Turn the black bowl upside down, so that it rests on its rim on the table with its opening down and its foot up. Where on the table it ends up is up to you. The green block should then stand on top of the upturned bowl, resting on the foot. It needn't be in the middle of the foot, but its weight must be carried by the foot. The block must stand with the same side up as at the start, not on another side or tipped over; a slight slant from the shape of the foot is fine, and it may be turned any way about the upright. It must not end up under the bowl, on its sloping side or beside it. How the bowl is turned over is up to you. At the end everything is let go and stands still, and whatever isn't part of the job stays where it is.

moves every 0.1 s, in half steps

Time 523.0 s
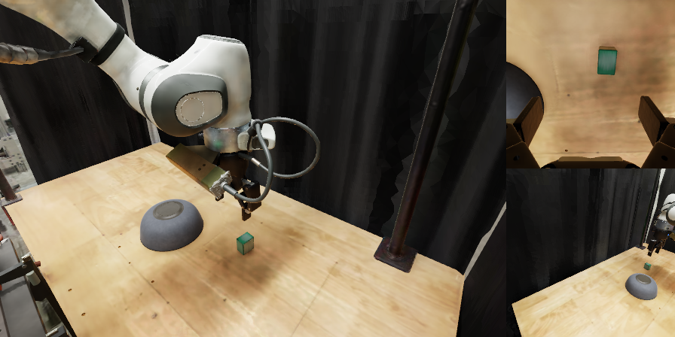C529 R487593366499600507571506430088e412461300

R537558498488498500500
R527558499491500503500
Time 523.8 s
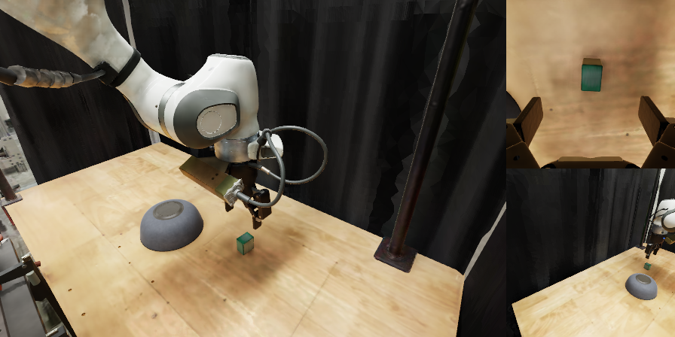C529 R492600366501600501572500431088e417466303

R508544499e524530514
R506540499
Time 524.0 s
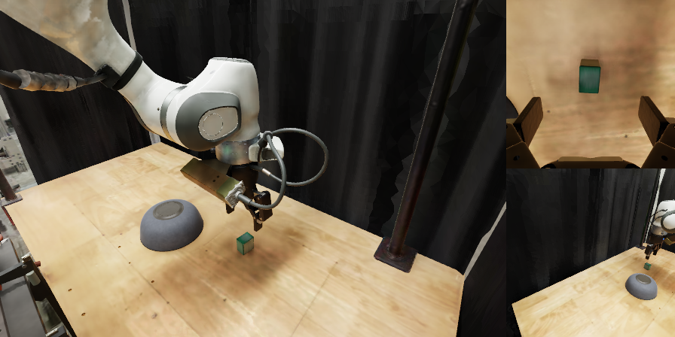C529 R492601366502600500572499431088e417467304

R504534501
R504532503
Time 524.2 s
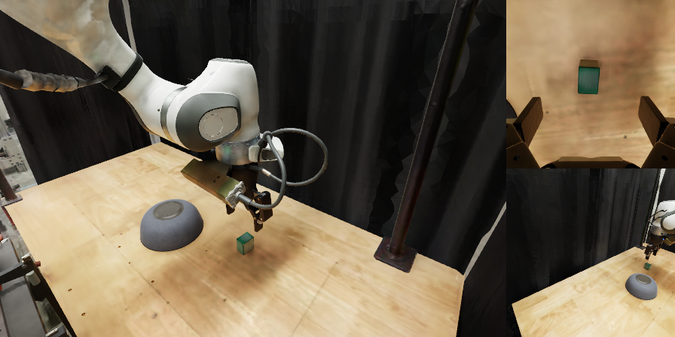C529 R492601366502600500572498431088e417467305

R504532501
R502532500
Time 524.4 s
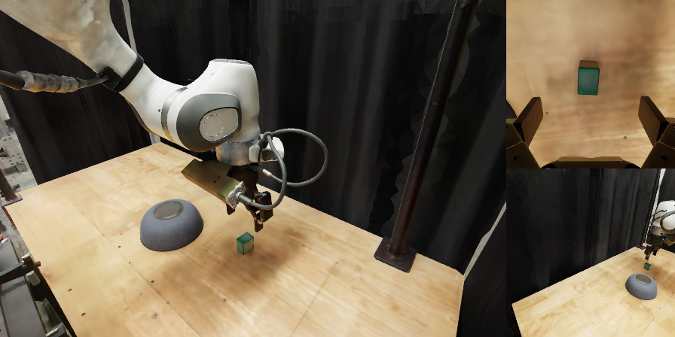C529 R493602366502600500572498431088e418468305

R502530500
R502522502
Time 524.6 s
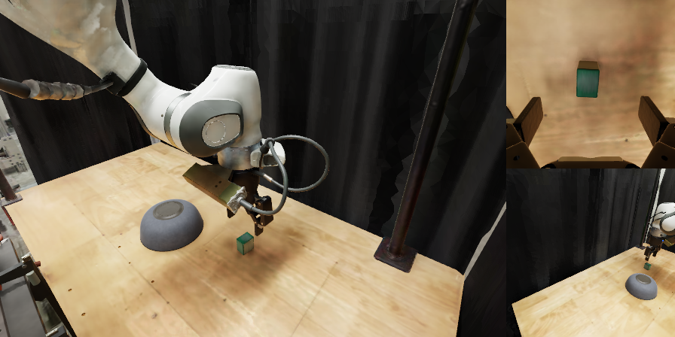C529 R493605365501600500572499431088e419469305

R501512504
hold
